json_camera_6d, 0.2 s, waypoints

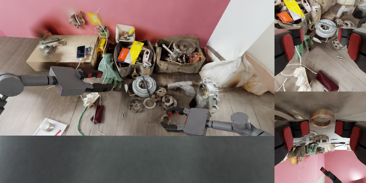R 209 192 965, -69 2 73, -46 76 -46, 54. L -206 -70 833, 63 -6 77, 58 70 -42, 106. Base. Camera 962, 0 -51 -86
{"right": {"position": [0.209, 0.192, 0.965], "rotation": [0.564, 0.648, 0.512, -0.457, 0.762, -0.459], "gripper": 0.054}, "left": {"position": [-0.206, -0.070, 0.833], "rotation": [0.514, -0.711, -0.480, 0.578, 0.701, -0.418], "gripper": 0.106}, "base": [0.000, 0.000, 0.000]}

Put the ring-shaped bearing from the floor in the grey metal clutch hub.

{"right": {"position": [0.169, 0.177, 0.939], "rotation": [0.574, 0.645, 0.505, -0.457, 0.764, -0.456], "gripper": 0.044}, "left": {"position": [-0.205, -0.070, 0.832], "rotation": [0.515, -0.709, -0.482, 0.577, 0.702, -0.418], "gripper": 0.106}, "base": [0.000, 0.000, 0.000]}
